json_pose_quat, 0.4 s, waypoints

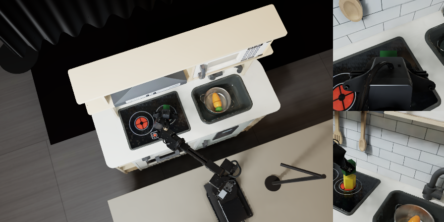R 384 100 144, 64 -34 -69, -48 -88 -2, 26. Camera 65 238 1425, 24 -10 -97, -41 -91 0
{"arm": {"position": [0.384, 0.100, 0.144], "rotation": [0.090, 0.890, -0.232, 0.383], "gripper": 0.026}}

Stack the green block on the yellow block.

{"arm": {"position": [0.385, 0.100, 0.129], "rotation": [0.096, 0.892, -0.228, 0.379], "gripper": 0.039}}
